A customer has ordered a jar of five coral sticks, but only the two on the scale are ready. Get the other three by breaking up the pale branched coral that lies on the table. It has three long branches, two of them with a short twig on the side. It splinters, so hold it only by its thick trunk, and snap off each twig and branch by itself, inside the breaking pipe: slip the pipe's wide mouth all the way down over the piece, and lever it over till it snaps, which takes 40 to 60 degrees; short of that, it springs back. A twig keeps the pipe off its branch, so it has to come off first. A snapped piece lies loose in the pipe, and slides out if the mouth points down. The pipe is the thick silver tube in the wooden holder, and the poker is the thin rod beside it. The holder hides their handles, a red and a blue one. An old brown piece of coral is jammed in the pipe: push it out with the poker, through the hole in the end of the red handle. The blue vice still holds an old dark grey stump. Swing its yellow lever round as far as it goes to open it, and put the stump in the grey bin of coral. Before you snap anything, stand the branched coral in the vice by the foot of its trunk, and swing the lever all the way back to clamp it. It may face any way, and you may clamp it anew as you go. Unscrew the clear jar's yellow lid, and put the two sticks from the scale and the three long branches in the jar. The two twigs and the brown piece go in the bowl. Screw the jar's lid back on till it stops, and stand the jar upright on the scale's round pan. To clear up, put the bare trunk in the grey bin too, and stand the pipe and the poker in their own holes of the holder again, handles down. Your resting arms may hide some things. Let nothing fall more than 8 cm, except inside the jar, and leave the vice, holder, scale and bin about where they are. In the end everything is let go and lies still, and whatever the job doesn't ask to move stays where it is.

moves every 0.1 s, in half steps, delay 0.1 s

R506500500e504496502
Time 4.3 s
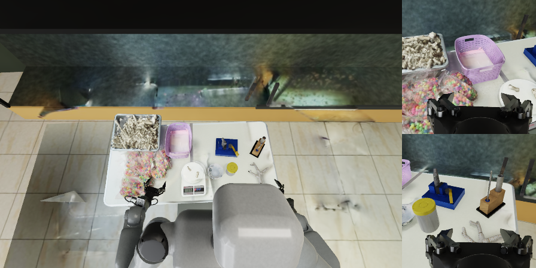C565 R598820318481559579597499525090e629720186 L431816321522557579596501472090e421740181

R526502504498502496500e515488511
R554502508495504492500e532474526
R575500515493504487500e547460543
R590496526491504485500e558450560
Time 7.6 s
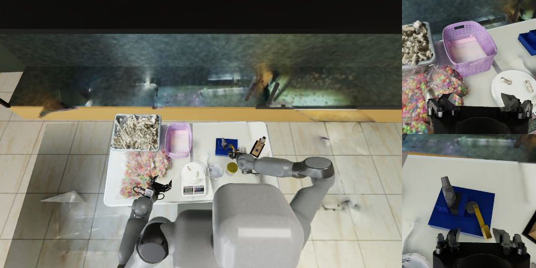C565 R553838370494587549599500512056e625718302 L443820326522571567594503466090e413745193

R502532500500500500466 L623498576483522513500
R500530498500500500469 L618510564483526515491e353430785
R500528498500500500483 L612520564485526517491e429446778
R500524500500498500487 L609524573491526515487e485464752
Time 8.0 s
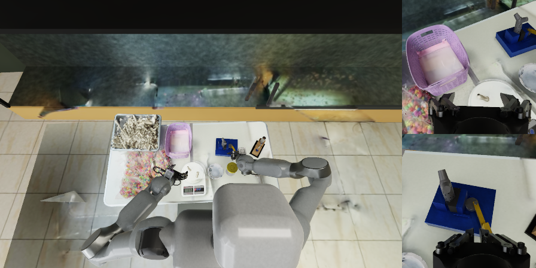C565 R554843371494587549599500512013e624720303 L465818339526578557589504454087e390744230

R502520500500498500495 L610522588495526512492e523478724
R502518500 L612522596504526506488e548500676
R502518500 L608520595510524499492e562518620
R500518500 L599530581511520491488
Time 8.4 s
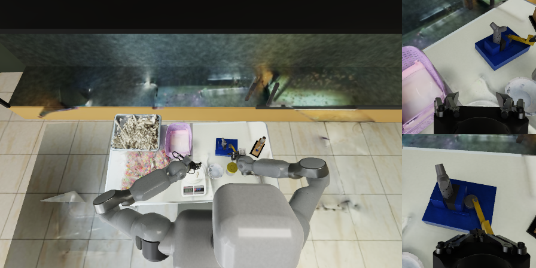C565 R554847371494587549599500513000e623722303 L489822354531581550579506440073e393741270

R502518500 L595534581515520485492
R500516500 L593540580517518479494
R500512500 L591546580520518473500
R498506500 L585554576522516467500
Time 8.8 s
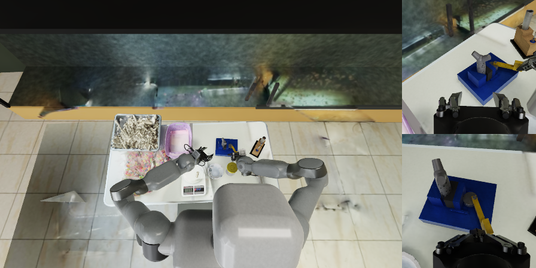C565 R555850371494587549599500513000e622724303 L514827372553567553568504427061e407748285

L575562571520514465500
L554562556511508479500
L535558548507502492500
L531538540
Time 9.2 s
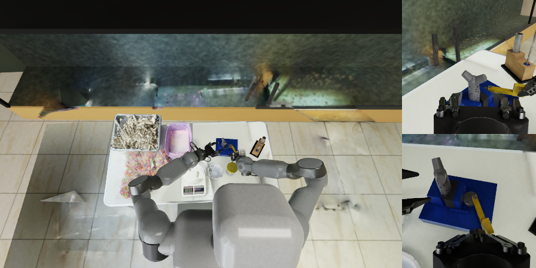C565 R555850371493587549599500513000e621724303 L531837384570547554561500421060e424756291

L526530534
L522524530
L522522526
L511514515
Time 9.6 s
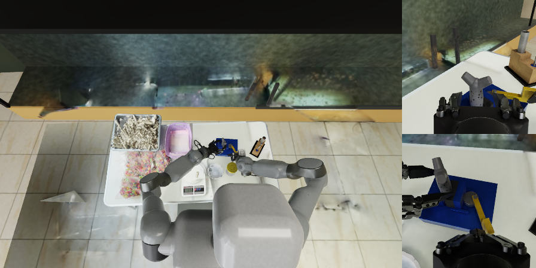C565 R554850371493587549599500513000e621724303 L538842390570546554561500421060e435759295

L500506506
L496502502500500500460
L498500502500502500460
L498500502500500500460
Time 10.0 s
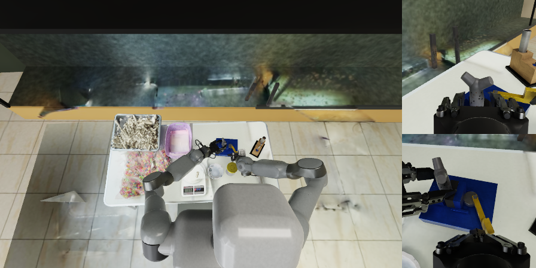C565 R554850371493587549599500513000e621724303 L539843391570546554561500421049e438759296

L498498502500500500470
L500500500500500500474
L500500500500500500474
L500500502500500500474
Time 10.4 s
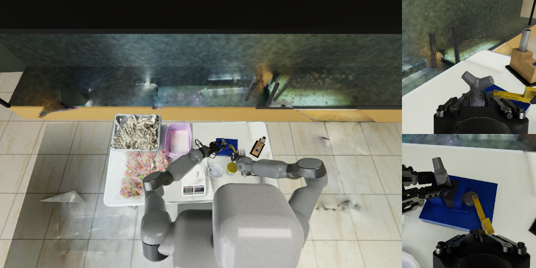C565 R554850371493587549599500513000e622724303 L538843391571546554561500421026e438759296

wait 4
R525502512
R551502521
R575500543
R578498559
R575494581502506496500
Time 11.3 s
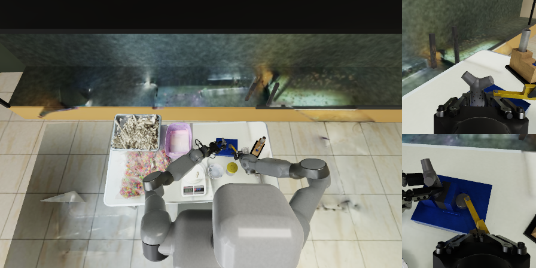C565 R561852375491587548599502515000e623722302 L538843391571546554561500420026e438759296

R558492590504504496500
R522492594
R498494594
R477492581
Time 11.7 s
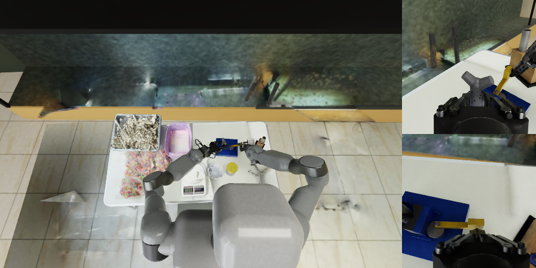C565 R570852391494587549599500514000e620722305 L538843392571546554561500420026e438759296

R468492566
R463494548
R465494538
R477496520
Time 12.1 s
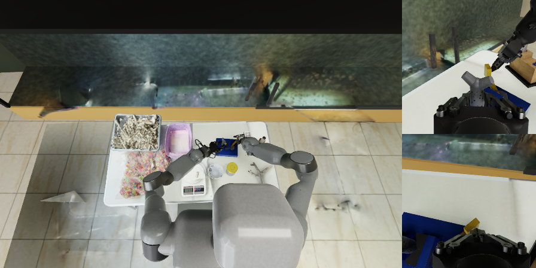C565 R566851401494587550599499513000e613724310 L538843392571546554561500420026e438759296

R489496507
R492496503
R492496503
R492496503
R492496503
R492496503
R492496501
R492496501
R492496501
R492496501
R492496501
R492496501
R511478493 L500474500
R527460482 L500450500
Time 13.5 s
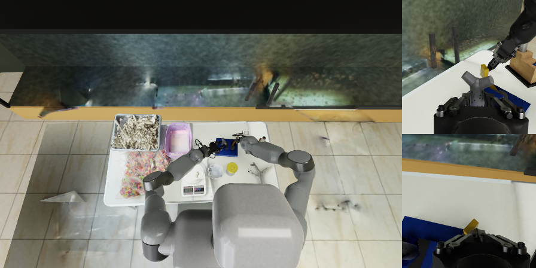C565 R564851403494587549599499513000e612723311 L538843391570546554561500421026e437758296

R540440445486502499500 L492424501502502500490
R550434409472504494500 L486414501502504504490
R553446391468502494514 L443420506503514518490
R560466382464502494509 L418426503502524528490
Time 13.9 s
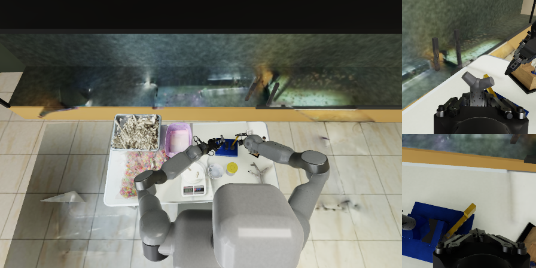C565 R567840390494592538599501513001e621715307 L534830392569550552559503419026e427753297

R573494373462504493526 L391440509504528536490e425430513
R577510375464506494519 L387450506503530538490e437432512
R583528373464506492531e523466486 L385460504500528536490
R585538373462506491521e513468493 L377468508499528538490
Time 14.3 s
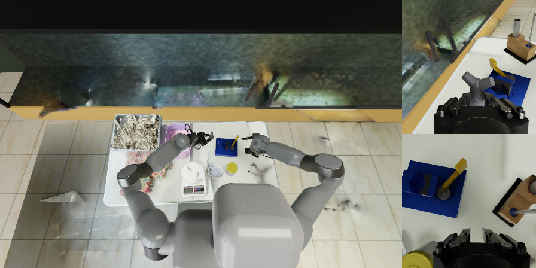C565 R575837368496599516599503512025e629709301 L514821393564565541542515411026e414741299

R586542379464506492523 L373480506501528540490
R584548383466508494513 L371488505499526540490
R580552387466508494507e493492508 L367496505497524538490e480456507
R577554393468508492500e472476534 L367500509499524538490e486464505
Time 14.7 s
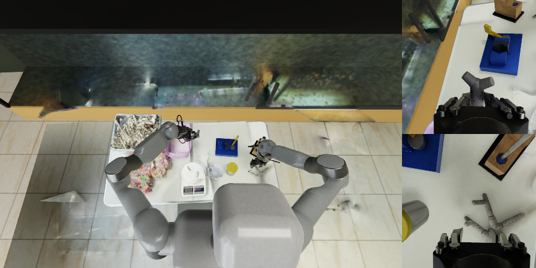C565 R587845344498600492600503508053e631706300 L489816394551581529517523404026e406725303

R565538426479504491500 L367506507499524538490
R549524451486500493500 L367508507497524538490
R530514472492502495500e476484524 L365512505497522538490
R525506486494500496500e474482524 L363514505497520538490
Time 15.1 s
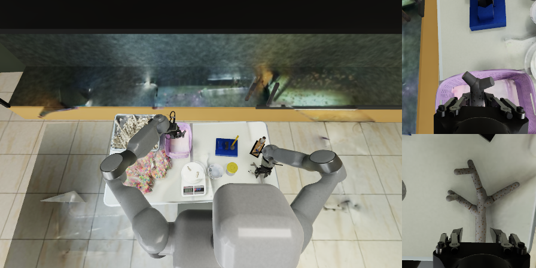C565 R596853328499597475600502503054e627703305 L459817395529594520489524404026e403717305

R520500497 L364516503497520538490e498492500
R518500497 L363516505497520538490e500500500
R518502493e481484517 L370518501498518536490
R516502493e474480522 L368520501498518536490
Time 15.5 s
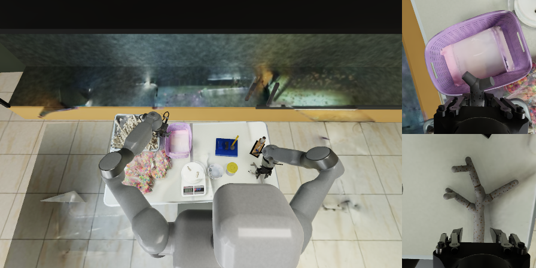C565 R597853327499597474600502504054e623700308 L432819397505598517468518407026e403714305

R522500497500500494500 L365514503498518536490
R518500497 L361512505498516536490
R516502493e481488515 L375506504498514534490
R517502491e475486518 L388504502500514530490e496508494
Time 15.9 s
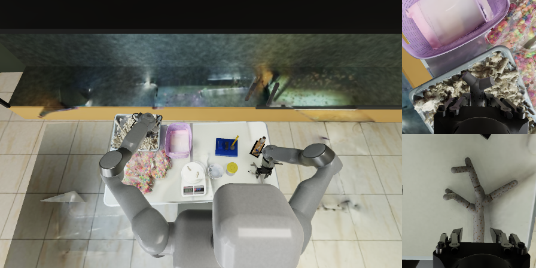C565 R597853328499597475600502503054e620698311 L405822398482597517453507412026e403713306

R518500495 L422500503501510522490e495510492
R516500495 L444504496499504514490
R515502493 L474504498500504506490
R516502493e492496505 L490504495
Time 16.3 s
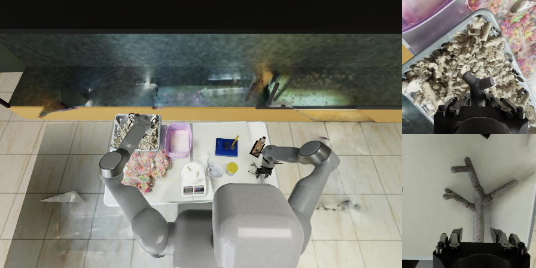C565 R597853328500597475600501503054e617696313 L390822399470593520447501415026e402714305

R516502493e492496505 L496502494
R516500495 L498502496
R514500495 L498504496
R516502495 L498504496
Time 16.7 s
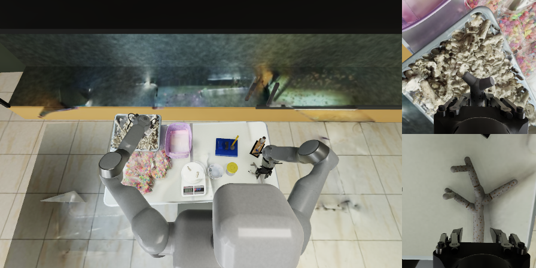C565 R597853328500597475600501503054e616695314 L389822399470593520446501416026e402714305

R516502493 L498502496
R516502493 L498502496
R516502493 L498502496
R516502493 L498502496
R516502493 L498504496
R512502495 L498504496
R510500499
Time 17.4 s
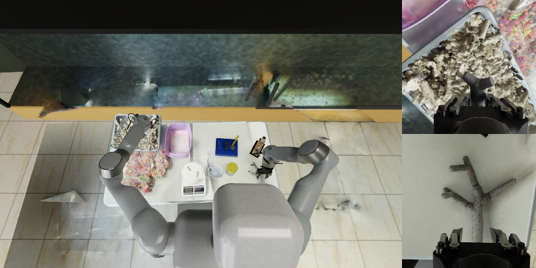C565 R598853327500597475600501503054e616695314 L389822399470593520446501416026e402714305

R506500498
R504500498
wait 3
R502518494 L500514500
R501534488 L500528500
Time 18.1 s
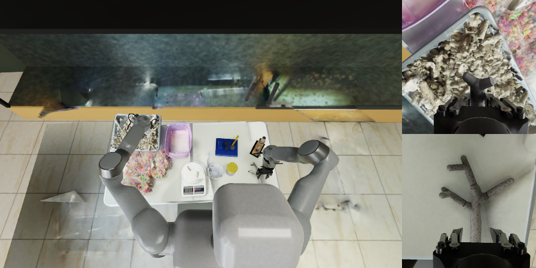C565 R599854327501597474600500503054e616696314 L389822399470593520446500416026e402714305

R499544484 L500536500
R495546486e475532514 L498534500
R495542488e473530514 L498532500
R497538486 L498530500
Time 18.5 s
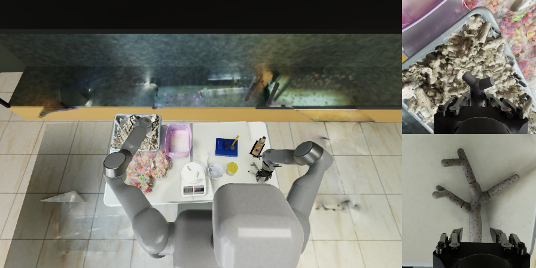C565 R599862324501597475600500503054e614701315 L390829398470593520446500416026e405717306

R497522492 L498516502
R496508496 L498504502
R496502504500500500460 L498498502500498500524
R496500506500500500460 L498498502500498500524
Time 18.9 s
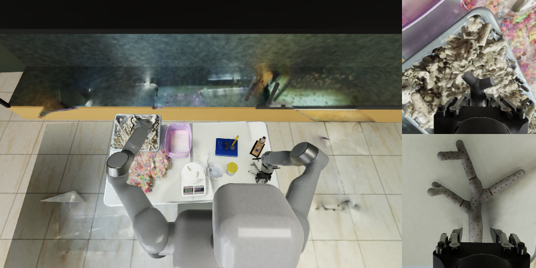C565 R600866322501597474600500503054e612705316 L390832398470593519446500416026e406719307

R496500504500500500460 L498500502500500500521
R498500502500500500475 L502500502500500500506
R498500502500500500475
R498500502500500502475
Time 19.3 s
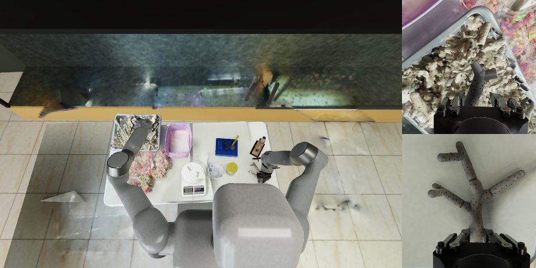C565 R599866323501597474600499503026e612705316 L389832398470593519446499416049e407719307

hold
hold
hold
hold
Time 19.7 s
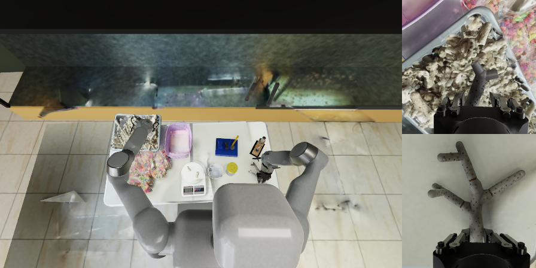C565 R599866323501597474600500503026e612704316 L389832398469593519446499416049e406719306

hold
R498474502502498500490 L504472498
R496448504 L506446496
R483432521518488501490 L541436481503492484500
R470430536534478502490 L577444459504482470500
R454438533540472505490 L598468446503476460500
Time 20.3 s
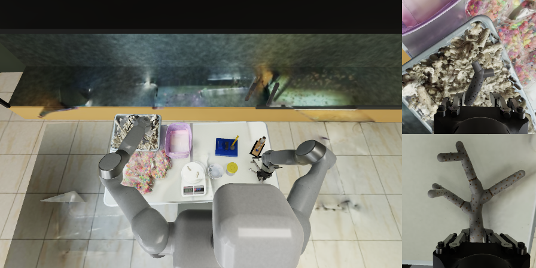C565 R598857326502599484600499509026e615696314 L393823395474595518452503412049e400714302

R452450535544470507490 L610488443503474452500
R447454541544474509490 L607498435503472452505
R447452545545478511490e521474479 L603500433503472454505e457520427
R442450556547482515490 L607498435505474454512e461524427
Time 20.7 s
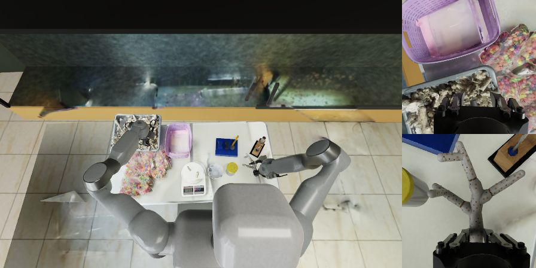C565 R589848335499599513596498527026e620686311 L411820384499599517472516405050e391713292

R442450558547484517490 L609498435505472452510
R439450568547490519490 L603498433503472454515
R437452570547494521490 L605498433503472454511
R433456576547496523490 L603500431503472454515
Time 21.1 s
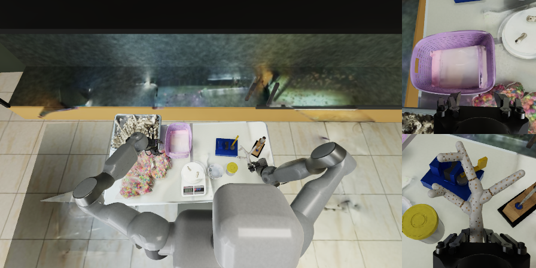C565 R575835353482584551592497538026e624687308 L435819370532592525505525403067e383716276

R429458579547500523490 L601500429501472454511
R426464585545504521490e500582498 L601500429501472454515
R416468585543504523490e494596498 L603498429503472454510e488514441
R418478585541508523490 L603500425503472454506e493518447
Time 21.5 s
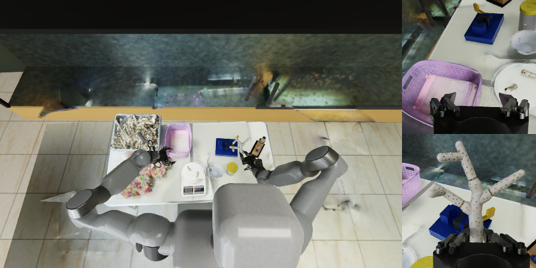C565 R560825371470558576593499537026e623700308 L455819358554576537535520408085e379717265

R416490585539508519490 L605500425501472454500
R403506570533506516490e461634489 L595500430501474458500
R412520556527508514490e462640471 L586500436501478460500
R440532534518506507490 L565502450500484470500
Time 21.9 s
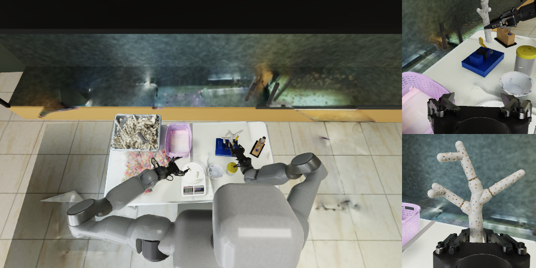C565 R544821388469531590595501533026e617721308 L475818346566555552558508419089e379721257

R457532517510504503490 L545502463499488482500
R473514508e483540489 L523498484501494490500
R484502503e497520490 L513498491
hold
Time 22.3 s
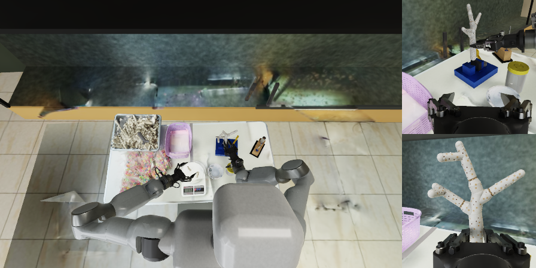C565 R536826391470525592595500531026e611734305 L483819339568547556563500423089e380725255

hold
hold
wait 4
R500516504496502502490
R502534506494504504490
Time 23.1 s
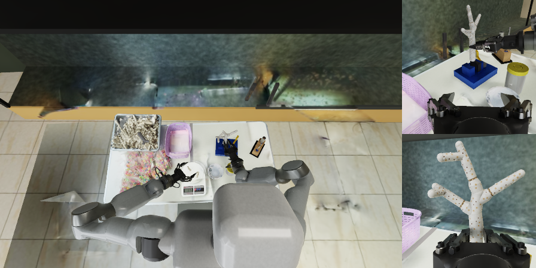C565 R537827392471525592595501530026e611736305 L483819340568547556563500423089e380725255

R498544506490502501490e502534474
R492548501488500497490e506536470
R500540502491502489490
R498538500493500482490
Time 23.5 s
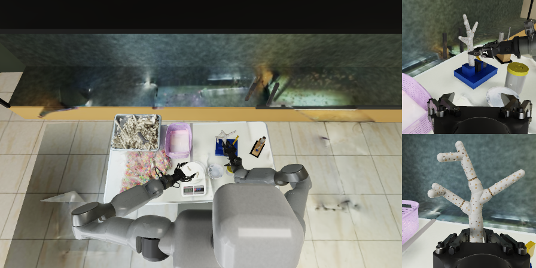C565 R537835393472532591596501529026e610740302 L483819340568547556563500423089e380725255

R480522499500496474490
R476512496504496468490e476514504
R478506499504496474490e482516501
R484506497501498482490
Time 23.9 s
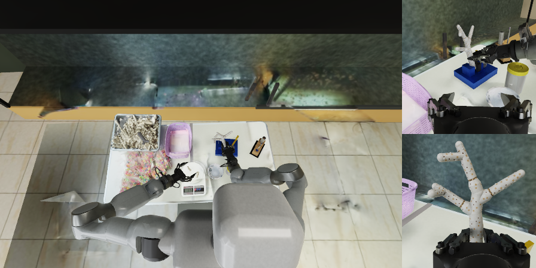C565 R535839393477536590594485530026e607742303 L483819340568547556563500423089e380725255

R490504497501500490490
R492500499
R496500498500498498535
R498502498500498498535
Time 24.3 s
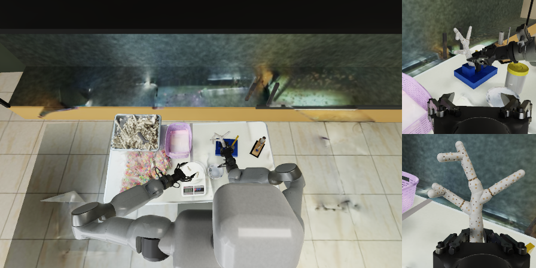C565 R533840393480537590593478530027e605743303 L483819340568547556563500423089e380725255

R496500498500500500531
R498502496500500500512
R498502496
R496504496
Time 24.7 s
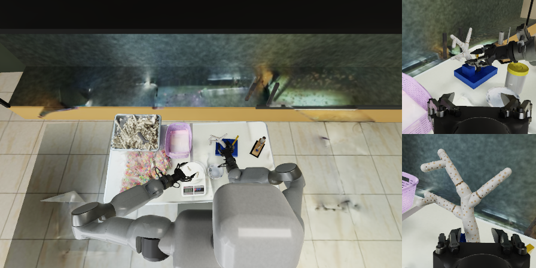C565 R533839393480537591593477530059e605743304 L483819340568547556563500423089e380725255

R496504496
R498504496
R498502498
R498502496
R498502496
R496504498
R496504498
R498502496
R496502496
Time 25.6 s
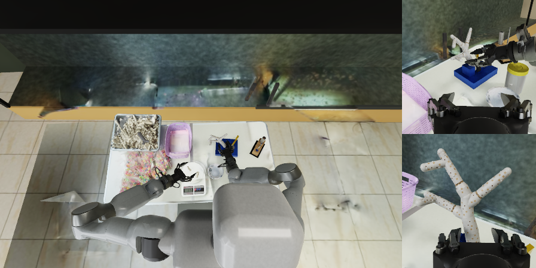C565 R533840393480537591593477530060e605742303 L483819340568547556563500423089e380725255

R496502496
R496502496
R496504496
R496504496
R498502496
R498502496
R498502498
R501488478
R507474458
R516464447494498500500
R526458448490498497500
R542472505472496496490
